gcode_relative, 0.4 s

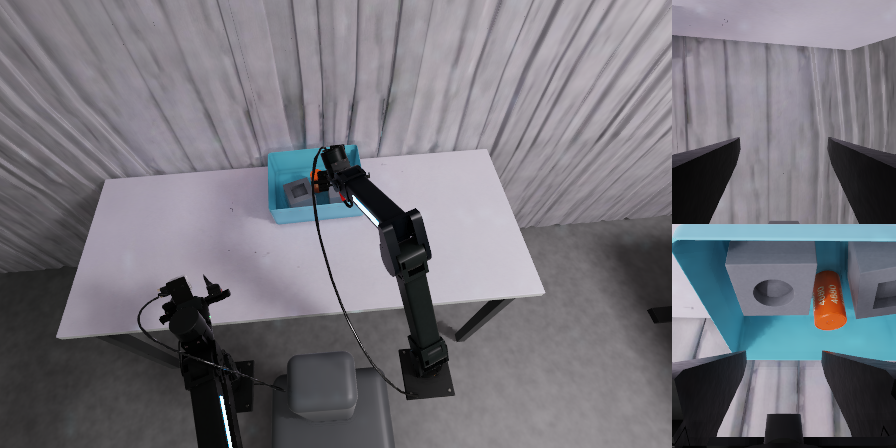R 548 -71 189, 66 3 -75, -5 100 0, 57. L 224 332 204, 91 33 -26, -34 94 0, 64. Camera -150 -35 1072, 52 -2 -86, -7 -100 -2

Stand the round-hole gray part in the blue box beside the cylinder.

T1 G91 G1 X-6.5 Y-1.8 Z8.6 A0.0 B-0.1 C0.0 S59.6
T2 G91 G1 X0.0 Y0.0 Z0.0 A0.0 B0.0 C0.0 S64.1
